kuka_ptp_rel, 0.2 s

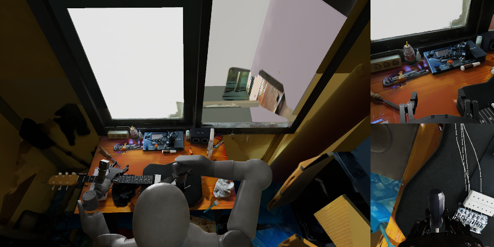R joints 102 26 -110 -103 34 44 60, 351 -25 98, -3 8 -100, 91 42 0, 20. L joints 3 13 -30 -125 -1 50 -49, 463 315 210, 92 -29 -28, -30 -95 1, 70. Camera -115 -46 1165, 69 -2 -73, -3 -100 0

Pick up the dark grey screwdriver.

R: PTP_REL {A1 -0.01, A2 0.08, A3 -0.21, A4 0.02, A5 -0.13, A6 -0.17, A7 0.07}
R: GRIP(0.0)
